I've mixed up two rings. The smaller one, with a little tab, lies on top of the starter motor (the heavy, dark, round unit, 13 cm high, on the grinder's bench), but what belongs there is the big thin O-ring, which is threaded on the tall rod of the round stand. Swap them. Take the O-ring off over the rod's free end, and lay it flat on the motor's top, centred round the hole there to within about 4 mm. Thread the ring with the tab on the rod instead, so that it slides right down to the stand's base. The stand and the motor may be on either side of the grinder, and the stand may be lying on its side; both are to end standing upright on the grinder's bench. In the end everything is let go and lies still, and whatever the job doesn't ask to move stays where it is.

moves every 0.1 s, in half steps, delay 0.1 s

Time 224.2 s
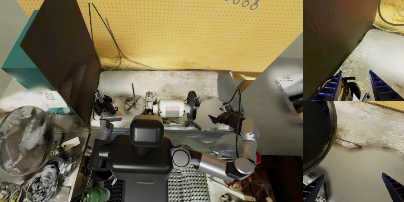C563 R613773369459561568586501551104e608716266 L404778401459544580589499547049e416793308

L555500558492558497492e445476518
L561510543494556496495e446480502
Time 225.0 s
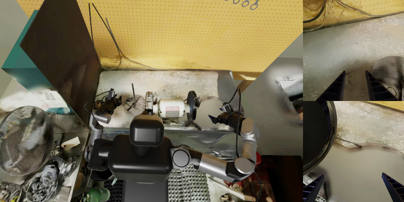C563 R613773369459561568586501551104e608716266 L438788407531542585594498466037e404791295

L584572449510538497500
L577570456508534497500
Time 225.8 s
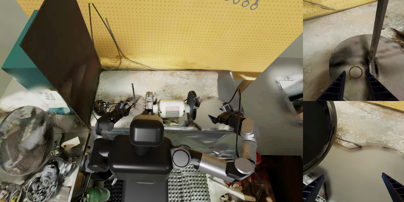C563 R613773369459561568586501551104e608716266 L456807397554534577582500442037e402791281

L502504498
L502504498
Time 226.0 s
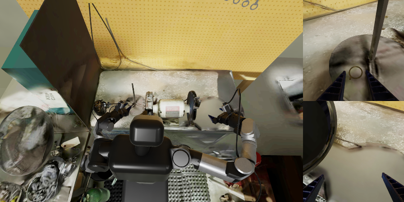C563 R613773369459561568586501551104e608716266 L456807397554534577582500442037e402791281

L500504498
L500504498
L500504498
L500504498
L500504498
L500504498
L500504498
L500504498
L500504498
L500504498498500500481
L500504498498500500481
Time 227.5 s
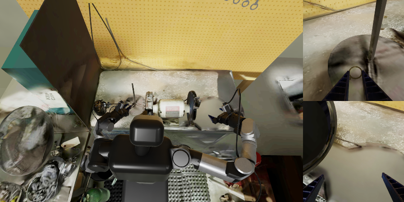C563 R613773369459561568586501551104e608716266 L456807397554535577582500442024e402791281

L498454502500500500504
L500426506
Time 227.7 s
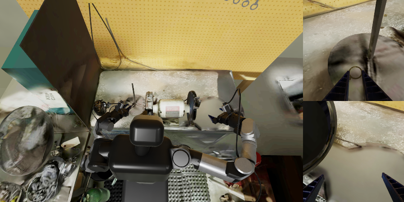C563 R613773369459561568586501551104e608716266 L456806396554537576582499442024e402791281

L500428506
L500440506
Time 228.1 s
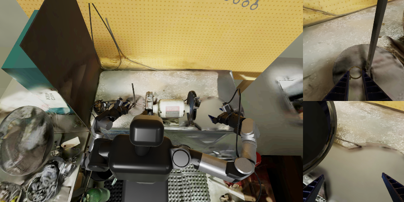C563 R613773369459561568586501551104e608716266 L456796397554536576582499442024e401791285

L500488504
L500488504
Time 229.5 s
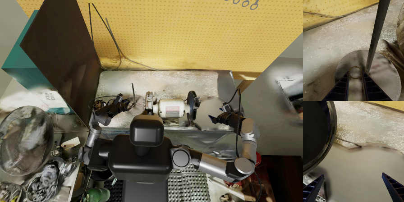C563 R613773369459561568586501551104e608716266 L456786398556543570578498438024e396786298

L507386510496514506500
L506390502502512498500
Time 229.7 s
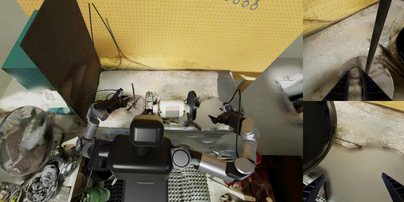C563 R613773369459561568586501551104e608716266 L457774399559547566575499434024e392780310

L504388496510510493500
L503392488513508487500
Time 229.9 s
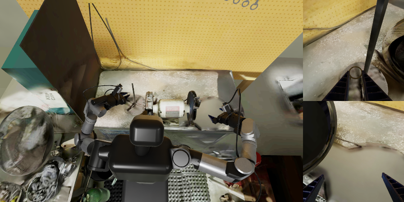C563 R613773369459561568586501551104e608716266 L458763399562545564572499431024e390775317

L505390484517506485500
L504394478519506483500
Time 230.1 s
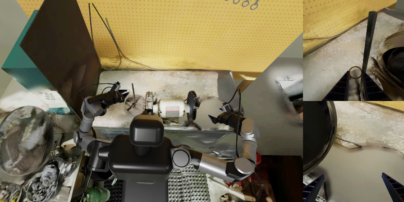C563 R613773369459561568586501551104e608716266 L458752397566539564570499429024e389772320

L504394476521506480500
L504406480519504481500
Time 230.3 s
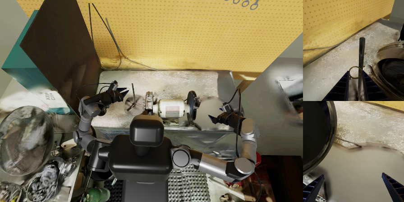C563 R613773369459561568586501551104e608716266 L459741395569530565569500427024e389771321

L507420483517504485500
L505446488511504489500
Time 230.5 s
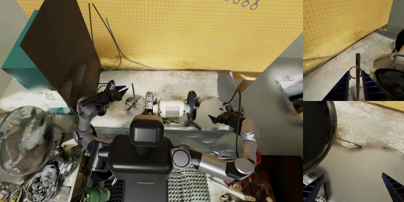C563 R613773369459561568586501551104e608716266 L459732393572522566568500426024e390771322

L503466492505502492500
L502486496
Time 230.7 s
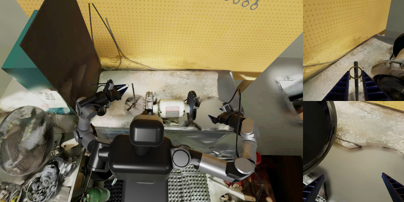C563 R613773369459561568586501551104e608716266 L459727392573516566567500426024e390770323

L504494496
L504498498
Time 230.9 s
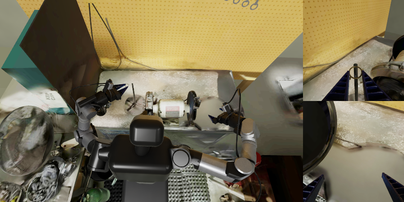C563 R613773369459561568586501551104e608716266 L459726392573516566567500426024e390770324

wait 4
L513504509
L522510520
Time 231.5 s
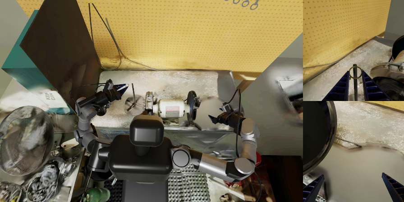C563 R613773369459561568586501551104e608716266 L460726392573516566567500426024e391770324

L528516530
L533518532
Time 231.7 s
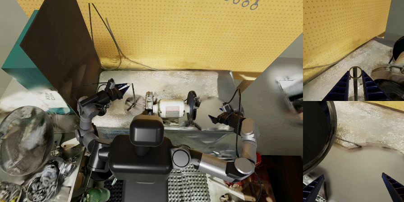C563 R613773369459561568586501551104e608716266 L462727394573515566567500426024e392771325

L526520522
L517520513
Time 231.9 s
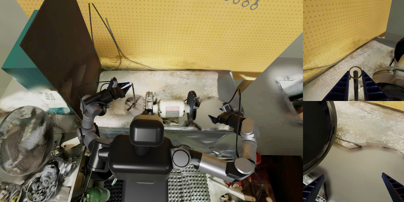C563 R613773369459561568586501551104e608716266 L466729397573515566567500426024e394772326

L507524510
L504528506
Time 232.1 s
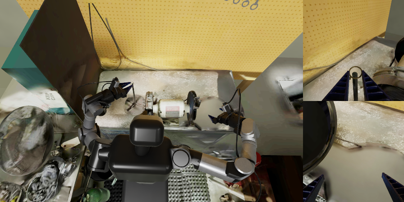C563 R613773369459561568586501551104e608716266 L467730398574515566567500425024e396773326

L500538504
L500546502
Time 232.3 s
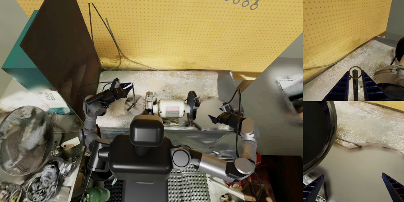C563 R613773369459561568586501551104e608716266 L467733399574515566567500425024e396775324

L498548500
L498546498
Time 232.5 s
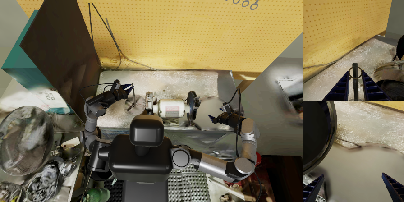C563 R613773369459561568586501551104e608716266 L467738399574515566567500425024e397778321

L498528500500500502523
L500512500500500502523
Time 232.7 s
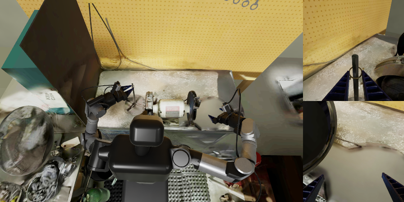C563 R613773369459561568586501551104e608716266 L467741399574515566567500425027e398780319

L500502500500500500520
L498500500500500500506
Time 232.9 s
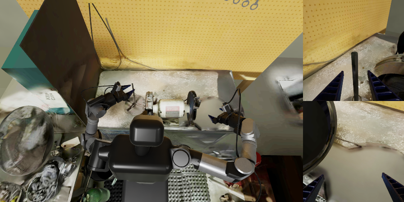C563 R613773369459561568586501551104e608716266 L467742399574516566567500425046e398780318

L491500493500500500509
L483500487500500500506
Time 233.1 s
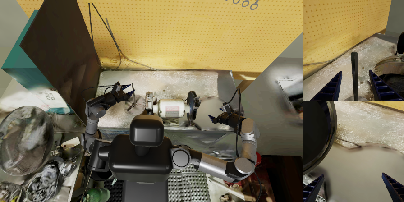C563 R613773369459561568586501551104e608716266 L467742399574515566566500425051e398780318

L470498480500500500523
L462496475500500502520
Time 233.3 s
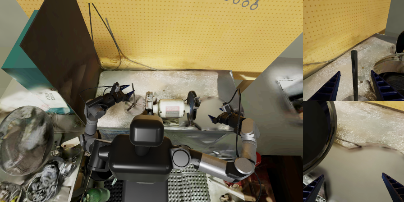C563 R613773369459561568586501551104e608716266 L465742397574515565566500425059e397780316

L467496483500500502527
L475496492500500502517
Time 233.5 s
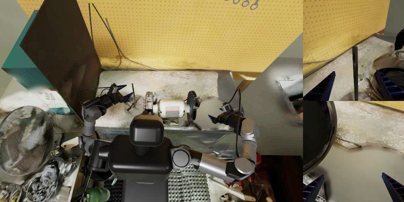C563 R613773369459561568586501551104e608716266 L462741395574515565566500425077e395780315

L488500497498500500509
L494502500
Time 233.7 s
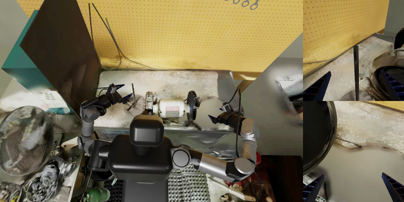C563 R613773369459561568586501551104e608716266 L460740394575515565566500425089e394780314

L498504500
L498504500
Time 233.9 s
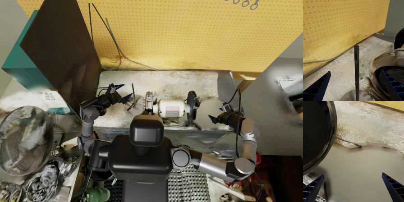C563 R613773369459561568586501551104e608716266 L460740394575515565566500425090e394780314

L498504500
L498504500
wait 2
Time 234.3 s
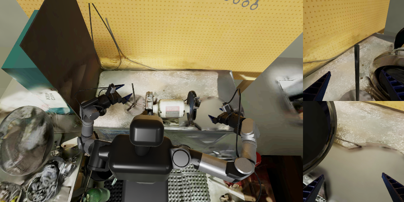C563 R613773369459561568586501551104e608716266 L460740394575515565566500425090e394780314

hold
hold
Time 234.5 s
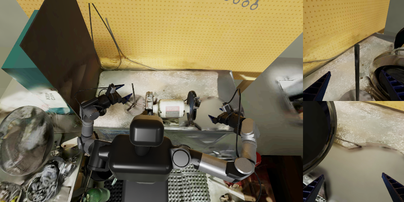C563 R613773369459561568586501551104e608716266 L460741394574515565566500425090e394780314

hold
hold
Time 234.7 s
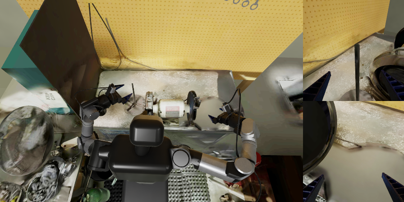C563 R613773369459561568586501551104e608716266 L460741394574515565566500425090e394780314

hold
hold
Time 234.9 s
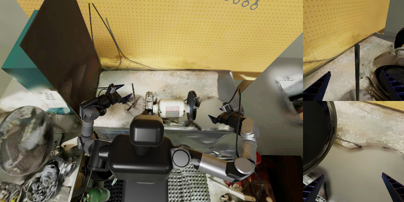C563 R613773369459561568586501551104e608716266 L460741394574516565566500425090e394780314

hold
hold
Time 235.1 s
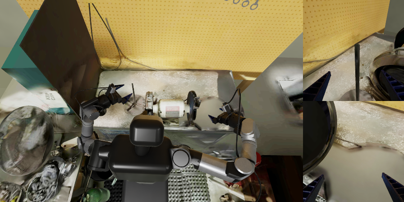C563 R613773369459561568586501551104e608716266 L460741394574516565566500425090e394780314

hold
hold
